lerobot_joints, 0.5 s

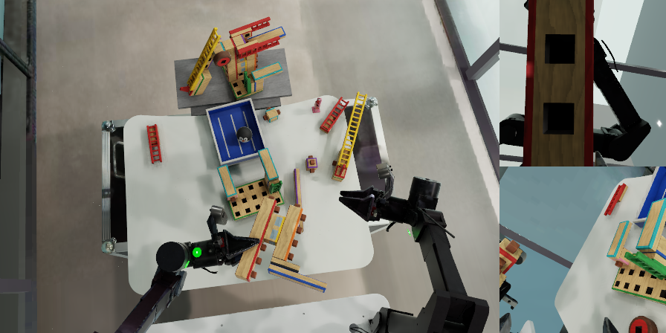R joints -22 88 48 -25 -81 -6, 327 -234 239, 41 90 -17, 41 -34 -84, 53. L joints -29 88 32 61 58 -104, 238 -2 284, 5 -100 5, 19 6 98, 31. Camera 150 25 1200, 29 -4 -96, -13 -99 0
{"right_j1.pos": -21.8, "right_j2.pos": 87.8, "right_j3.pos": 48.4, "right_j4.pos": -24.6, "right_j5.pos": -80.8, "right_j6.pos": -5.6, "right_grip.pos": 56, "left_j1.pos": -28.7, "left_j2.pos": 87.9, "left_j3.pos": 32.4, "left_j4.pos": 61.2, "left_j5.pos": 58.4, "left_j6.pos": -104.5, "left_grip.pos": 33}

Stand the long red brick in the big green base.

{"right_j1.pos": -14.9, "right_j2.pos": 110.7, "right_j3.pos": 73.1, "right_j4.pos": -46.4, "right_j5.pos": -74.0, "right_j6.pos": -72.4, "right_grip.pos": 57, "left_j1.pos": -26.3, "left_j2.pos": 95.4, "left_j3.pos": 49.9, "left_j4.pos": 41.1, "left_j5.pos": 32.4, "left_j6.pos": -41.4, "left_grip.pos": 16}
